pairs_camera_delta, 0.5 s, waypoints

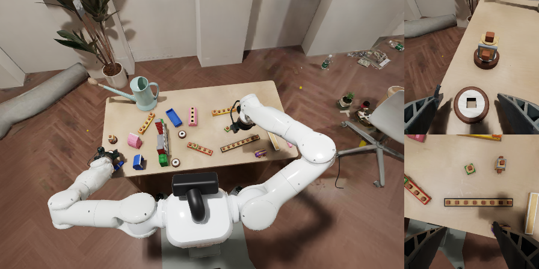R 207 -21 1196, -3 34 94, 93 -33 15, 60. L -555 113 1377, -23 -26 94, 94 -31 14, 72. Camera 1304, -2 -46 -89

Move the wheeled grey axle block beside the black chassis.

R: position x=+0 y=+0 z=+0 rotation rx=+0.0 ry=+0.0 rz=+0.0 grip=+1 | L: position x=+1 y=+12 z=+23 rotation rx=+0.0 ry=-0.4 rz=-0.8 grip=+1
